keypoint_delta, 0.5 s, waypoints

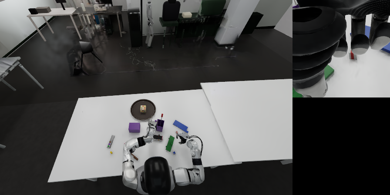R 253 1000 359, -27 96 -11, 24 -5 -97, 32, tips -8 -78 132, -8 -123 131, 4 -79 86, 19 -84 84, 33 -87 74. L 47 940 445, 0 100 3, 18 -3 98, 54, tips -16 65 137, -17 132 134, -1 79 85, 14 83 83, 28 83 77. Camera 1062, -1 77 64, 100 2 0

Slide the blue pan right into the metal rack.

R498532434448476489464481484t500500500i500501500m500500500r500500500 L500499501500499504499499495t500500500i500499500
